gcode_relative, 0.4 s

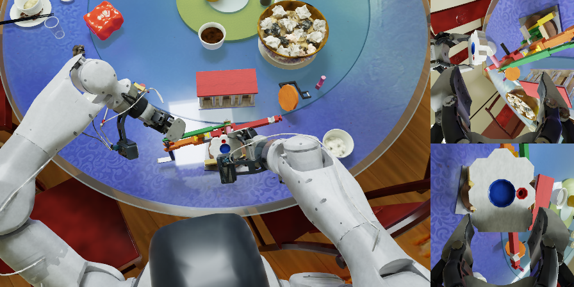R 382 -69 278, 41 54 -73, 79 18 58, 71. L 403 98 320, -24 -64 -73, 43 60 -67, 87. Camera 58 -22 1139, 36 1 -93, 1 -100 -1

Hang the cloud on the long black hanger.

T1 G91 G1 X1.8 Y47.3 Z13.8 A0.8 B-2.1 C-1.1 S29.7
T2 G91 G1 X-5.4 Y-3.9 Z3.2 A-4.6 B8.7 C8.4 S87.8
